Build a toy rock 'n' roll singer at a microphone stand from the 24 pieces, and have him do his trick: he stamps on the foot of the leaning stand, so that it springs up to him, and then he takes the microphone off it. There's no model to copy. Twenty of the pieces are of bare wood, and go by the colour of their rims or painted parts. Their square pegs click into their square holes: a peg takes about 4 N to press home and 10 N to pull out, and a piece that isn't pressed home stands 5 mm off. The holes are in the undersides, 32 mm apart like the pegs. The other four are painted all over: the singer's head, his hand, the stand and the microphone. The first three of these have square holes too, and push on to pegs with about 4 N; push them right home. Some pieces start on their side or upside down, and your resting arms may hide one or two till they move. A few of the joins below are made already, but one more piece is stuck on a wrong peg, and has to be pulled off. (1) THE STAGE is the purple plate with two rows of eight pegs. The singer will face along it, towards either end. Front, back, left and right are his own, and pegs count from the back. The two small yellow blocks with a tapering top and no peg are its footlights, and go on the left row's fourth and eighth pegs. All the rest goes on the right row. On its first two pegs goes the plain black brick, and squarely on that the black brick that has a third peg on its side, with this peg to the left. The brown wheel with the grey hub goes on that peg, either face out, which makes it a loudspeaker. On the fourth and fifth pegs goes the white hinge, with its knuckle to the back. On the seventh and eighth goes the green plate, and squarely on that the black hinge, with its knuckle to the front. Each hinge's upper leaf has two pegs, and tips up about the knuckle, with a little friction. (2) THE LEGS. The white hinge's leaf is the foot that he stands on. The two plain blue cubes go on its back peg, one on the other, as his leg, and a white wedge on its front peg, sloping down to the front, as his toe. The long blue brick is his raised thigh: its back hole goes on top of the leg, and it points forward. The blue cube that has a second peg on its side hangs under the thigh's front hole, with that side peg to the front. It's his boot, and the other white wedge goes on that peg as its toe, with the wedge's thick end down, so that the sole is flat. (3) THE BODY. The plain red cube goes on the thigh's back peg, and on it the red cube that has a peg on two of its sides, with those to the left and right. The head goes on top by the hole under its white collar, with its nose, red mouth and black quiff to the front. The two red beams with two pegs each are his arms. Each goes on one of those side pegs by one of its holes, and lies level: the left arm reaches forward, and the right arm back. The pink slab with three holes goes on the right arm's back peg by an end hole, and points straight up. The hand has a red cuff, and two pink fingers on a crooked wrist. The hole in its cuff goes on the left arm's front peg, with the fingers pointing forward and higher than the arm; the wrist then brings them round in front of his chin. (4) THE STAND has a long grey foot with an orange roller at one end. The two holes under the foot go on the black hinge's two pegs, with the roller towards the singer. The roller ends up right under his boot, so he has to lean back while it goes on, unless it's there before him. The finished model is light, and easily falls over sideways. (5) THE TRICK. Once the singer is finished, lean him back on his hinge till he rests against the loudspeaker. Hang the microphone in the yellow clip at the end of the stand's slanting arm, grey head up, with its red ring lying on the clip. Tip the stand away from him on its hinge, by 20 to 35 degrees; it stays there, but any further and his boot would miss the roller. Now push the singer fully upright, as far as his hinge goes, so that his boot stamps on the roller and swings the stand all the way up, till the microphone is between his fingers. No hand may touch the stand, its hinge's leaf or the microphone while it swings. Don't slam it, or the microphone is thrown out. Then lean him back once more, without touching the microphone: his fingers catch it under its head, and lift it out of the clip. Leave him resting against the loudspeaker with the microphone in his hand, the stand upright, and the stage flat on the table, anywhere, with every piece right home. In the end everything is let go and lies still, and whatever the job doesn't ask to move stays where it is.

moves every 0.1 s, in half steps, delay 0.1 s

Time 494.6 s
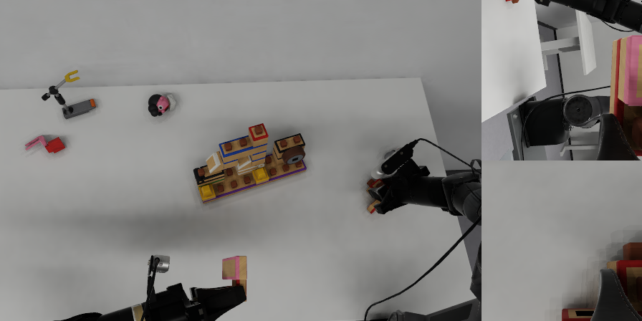C565 R585708331469587538578501563034 L508660269593519531525404485031

L502490500
L502490498
L502490498
L502490500
R502498502502500500485 L502490498
R502500502502500500485 L502490498
R500500502500500500490 L502490500
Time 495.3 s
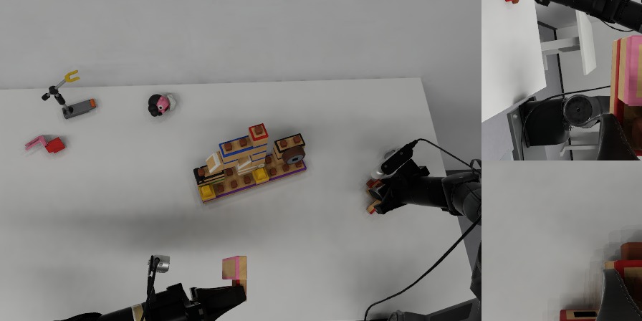C565 R585708331469587538578500563031 L508660269593519531525404485031

R500498502500502500490 L502490498
R502498502500502500490 L502490498
L502490500
L502490498
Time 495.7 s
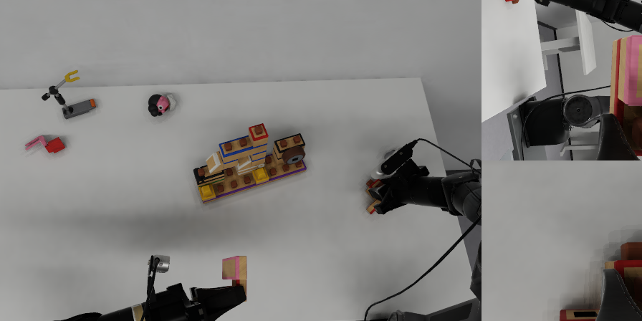C565 R585708331469587538577500563031 L508660269593519531525404485031

L502490498
L502490500
L502490498
L502490498
L502490500
L502490498
L502490498
L502490500
L502490498
L502490498
L502490500
R502484506502500500490 L508478510506500494490
R503466512506500498490 L513466523512498493490
R498442508506498498490 L522458537518500491490
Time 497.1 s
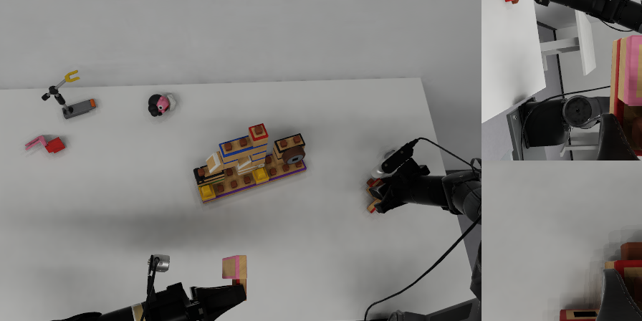C565 R585707333469587539578500563031 L508658270593517532524404484031

R488426503506496498490 L526456545524502491490
R460432490506488500490 L524470541520504495490
R439446481508482500490 L521482531516506499490
R425454476510478500490 L517490529512506501490
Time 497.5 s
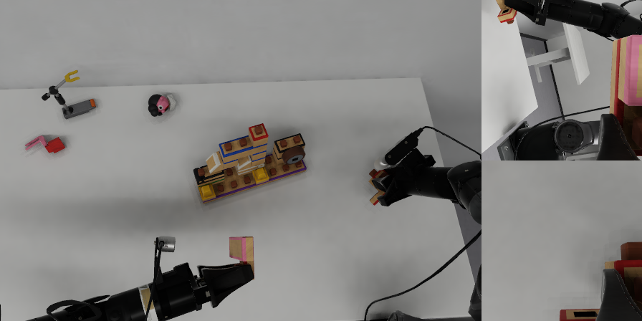C565 R581695333468585541575496566031 L511654278593513534523406473031

R445472479506484502490 L511488519508506498490
R445476475506486502490 L509494516506506500490
R435472471508484504490 L509500520506508504490
R425466468512480505490 L509504526506508506490
